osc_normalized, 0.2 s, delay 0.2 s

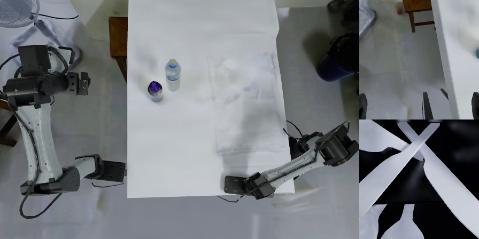R 193 -560 -203, -1 -2 -100, -89 -45 1, 82. L 271 357 318, 47 0 -88, 0 -100 0, 98. Camera 2 0 1081, 23 0 -97, 11 -99 2

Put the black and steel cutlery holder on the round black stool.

[0.003, 0.002, -0.182, 0.000, 0.000, 0.000, 0.16, 0.000, 0.000, 0.000, 0.000, 0.000, 0.000, -1.00]
